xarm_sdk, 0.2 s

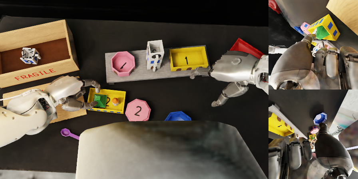R 387 -173 152, -12 18 -98, -82 -57 0, 89, tips -68 -38 200, -69 -145 201, -28 -75 100, -8 -78 93, 10 -86 82. L 362 180 63, -3 -64 -77, 100 -5 0, 28, tips -47 78 195, -46 115 196, -26 77 97, -6 79 93, 13 86 84. Camera 175 37 783, 30 2 -96, 6 -100 0
right.set_servo_cartesian([386.9, -172.7, 152.2, -179.8, 12.3, -55.5])
right.set_gripper_position(798)
right.move_thumb(-68.1, -38.4, 200.5)
right.move_index(-68.8, -144.7, 200.9)
right.move_middle(-28.4, -74.8, 99.6)
right.move_ring(-8.3, -77.8, 93.4)
right.move_little(9.9, -85.7, 81.7)
left.set_servo_cartesian([362.4, 179.6, 62.8, -179.9, 39.8, 87.2])
left.set_gripper_position(235)
left.move_thumb(-46.9, 77.5, 194.9)
left.move_index(-45.8, 115.0, 195.7)
left.move_middle(-26.0, 77.3, 97.3)
left.move_ring(-5.5, 79.4, 93.1)
left.move_little(13.1, 86.4, 83.9)

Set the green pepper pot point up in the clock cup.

right.set_servo_cartesian([387.2, -172.5, 152.5, -179.8, 12.4, -55.5])
right.set_gripper_position(822)
right.move_thumb(-67.8, -39.3, 200.7)
right.move_index(-68.6, -144.4, 201.0)
left.set_servo_cartesian([361.7, 175.7, 52.8, -179.7, 39.8, 87.1])
left.set_gripper_position(258)
left.move_thumb(-46.7, 77.8, 194.7)
